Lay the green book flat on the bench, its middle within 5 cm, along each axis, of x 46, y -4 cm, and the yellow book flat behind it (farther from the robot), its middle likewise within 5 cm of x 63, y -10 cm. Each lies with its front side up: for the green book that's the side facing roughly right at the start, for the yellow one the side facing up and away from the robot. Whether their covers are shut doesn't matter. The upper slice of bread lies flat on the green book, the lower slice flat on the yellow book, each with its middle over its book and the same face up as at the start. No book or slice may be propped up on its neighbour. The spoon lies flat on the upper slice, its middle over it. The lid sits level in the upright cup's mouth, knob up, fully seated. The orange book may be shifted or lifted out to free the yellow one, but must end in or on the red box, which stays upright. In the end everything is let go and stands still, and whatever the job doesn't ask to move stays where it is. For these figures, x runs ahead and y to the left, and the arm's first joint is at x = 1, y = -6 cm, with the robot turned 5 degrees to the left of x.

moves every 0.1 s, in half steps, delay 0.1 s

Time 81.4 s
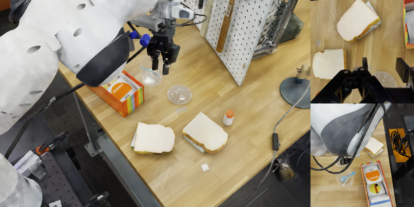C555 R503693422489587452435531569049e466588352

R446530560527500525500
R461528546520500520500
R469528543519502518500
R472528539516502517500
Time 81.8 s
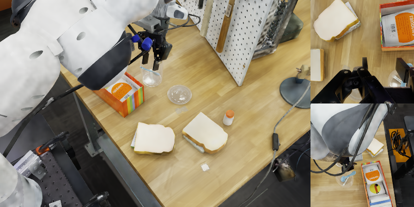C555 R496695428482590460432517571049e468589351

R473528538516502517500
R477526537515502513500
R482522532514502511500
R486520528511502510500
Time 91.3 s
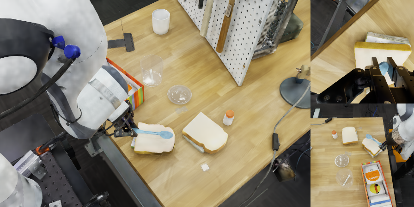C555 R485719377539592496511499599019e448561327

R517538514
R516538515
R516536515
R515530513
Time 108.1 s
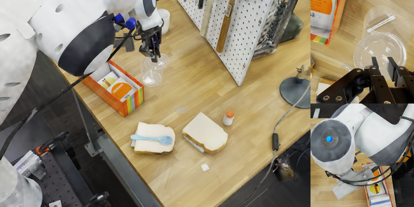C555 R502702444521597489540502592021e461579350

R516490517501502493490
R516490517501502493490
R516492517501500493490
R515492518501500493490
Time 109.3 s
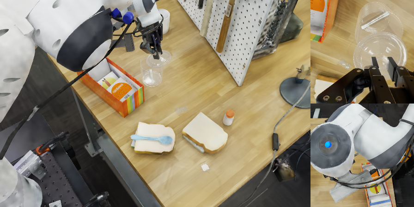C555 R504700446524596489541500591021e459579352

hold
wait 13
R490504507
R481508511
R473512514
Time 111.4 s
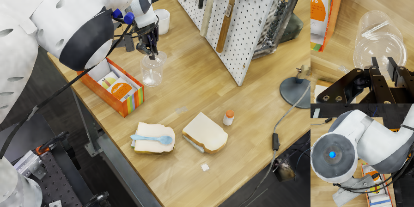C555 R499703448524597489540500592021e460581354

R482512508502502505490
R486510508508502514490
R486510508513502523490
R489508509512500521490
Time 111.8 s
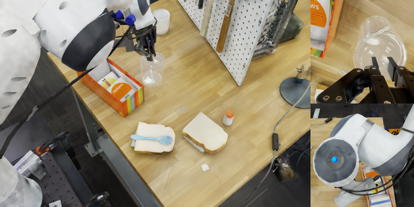C555 R498705448520597490541501591021e461582354

R493506510510500517490
R494504511509498511490
R491502515508498507490
R490500516507498506490
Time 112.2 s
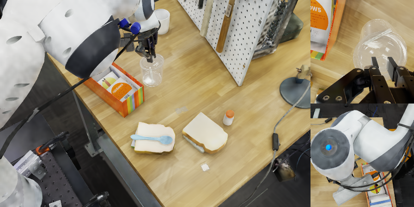C555 R498706447516598491541501591021e462583352

R491500513505498506490
R493504510507498510490
R500508504508500514490
R503510503507500516490
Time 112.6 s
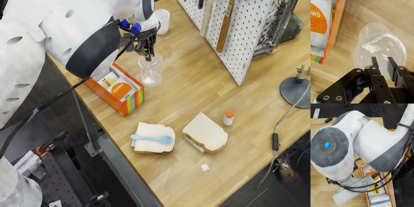C555 R497706449512599494541500591021e463583351

R506514499508500518490
R507516501508500518490
R508516503509500516490
R505512506508500512490
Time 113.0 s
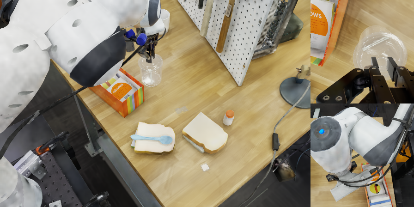C555 R497708448504600498540500591021e466585349

R503508507503500507490
R501504506
R499502507
R500502504
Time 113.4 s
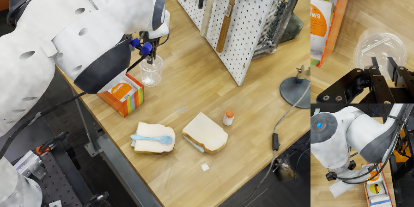C555 R498709448501600500540500592021e468586348

R502502504
hold
hold
hold
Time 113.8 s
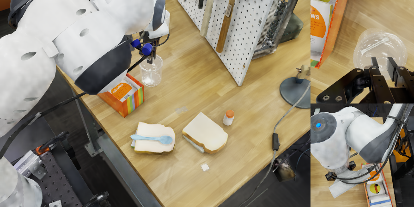C555 R498709449501600500540500591021e468587348

hold
hold
hold
hold
hold
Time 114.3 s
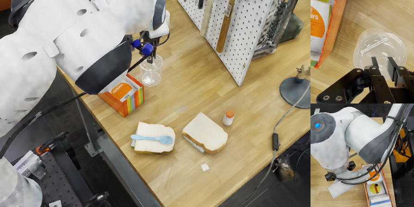C555 R498709449501600500540500591021e468587348

hold
hold
hold
R501500497500500500525
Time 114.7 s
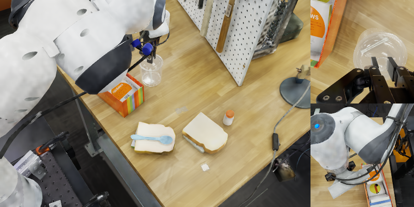C555 R498709449501600500540500591021e468587348

R501500497500500500525
R501500497500500500525
R501500497500500500517
R501498497500500500508
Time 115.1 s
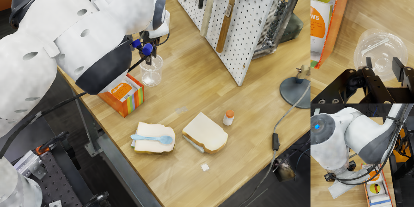C555 R497709449500600499540500591046e468587348

hold
hold
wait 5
R501468497501500497513
R503440497501500497513
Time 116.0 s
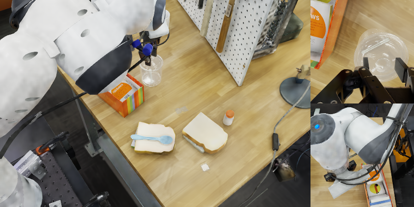C555 R498709449500600500540500591048e467586348

R503420481501500497526
R499410463499500498517
R495418436497500499529
R491430416497500499522
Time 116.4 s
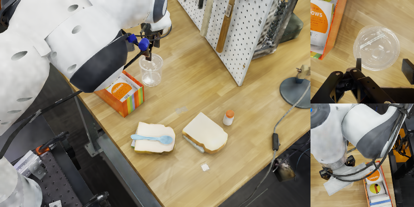C555 R499698448500600501541499591075e465582344

R489456428497500499514
R487476447497498497505
R484488470
R481494487
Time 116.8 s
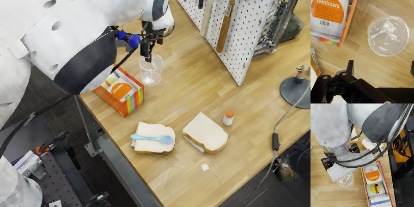C555 R500693440500600499541500591088e463576339

R483494492
R489494494
R493492494
R496494495
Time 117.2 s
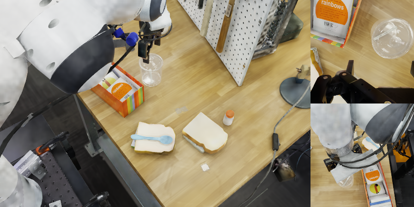C555 R498693439500600499540501592088e462575339

R499496498
hold
R500500504
R501502506
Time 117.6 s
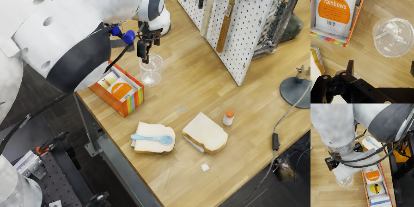C555 R498692438501600499540501592088e461574338

R500502504
R500502504
hold
hold
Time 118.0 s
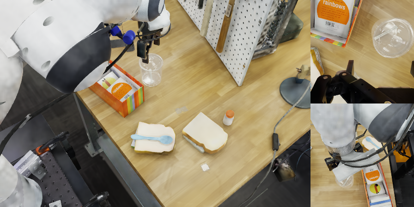C555 R498692438501600499540500592088e461574338

hold
hold
hold
hold
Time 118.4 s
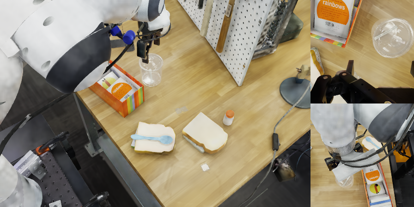C555 R498692438501600499540500591088e461574338

hold
hold
hold
hold
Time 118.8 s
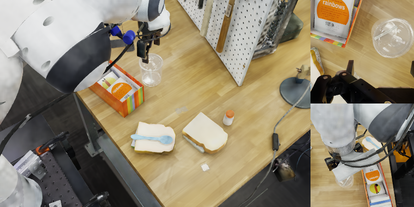C555 R498692438501600499540500591088e461574338

hold
hold
hold
hold
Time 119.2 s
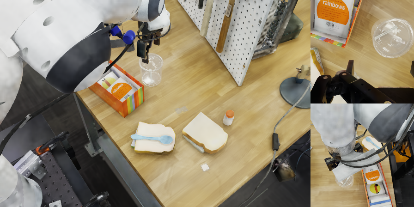C555 R498692438501600499540500591088e461574338

done
